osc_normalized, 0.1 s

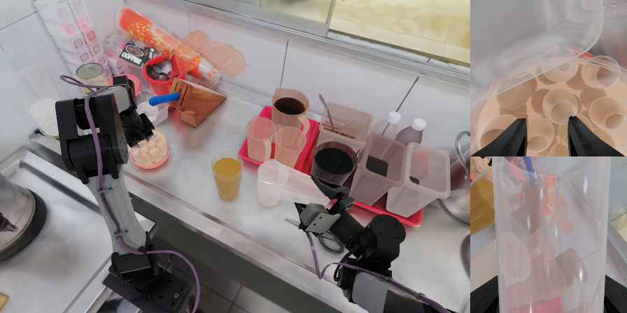R 310 -36 207, 43 90 -1, 50 -23 83, 68. L 321 505 68, 18 15 -97, 90 -42 10, 28. Camera -60 -49 767, 54 29 -79, 48 -88 0

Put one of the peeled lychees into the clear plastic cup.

[0.000, 0.000, 0.000, 0.000, 0.000, 0.000, -0.47, 0.003, 0.002, -0.013, 0.000, 0.000, 0.000, 0.37]
